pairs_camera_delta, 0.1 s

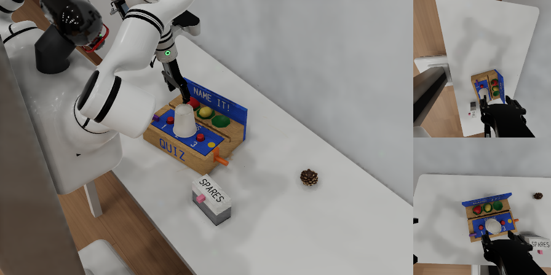R -78 -126 1295, 17 61 77, 62 55 -57, 62. L -183 -279 1347, 40 78 47, 77 -57 29, 62. Camera 1032, 0 -72 -70

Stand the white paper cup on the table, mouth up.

R: position x=+0 y=+0 z=+0 | L: position x=+5 y=+1 z=-5 rotation rx=-1.6 ry=-1.0 rz=+0.4
